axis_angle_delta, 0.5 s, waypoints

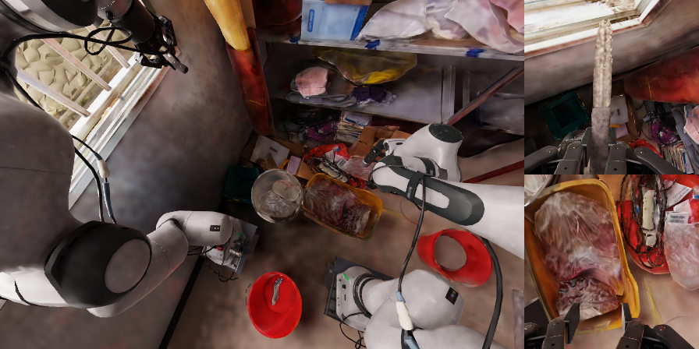R 419 -254 578, -4 7 -100, 90 -42 -7, 49. L 431 469 1040, 29 13 -95, 91 -35 23, 22. Camera 76 -5 1346, 28 27 -92, 34 -93 -17

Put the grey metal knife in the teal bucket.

right position: 0.0 0.0 0.0; gripper: 5.0
left position: -1.9 -4.4 -3.4; rotation: -0.13 -0.48 -0.87 13.4; gripper: 0.0
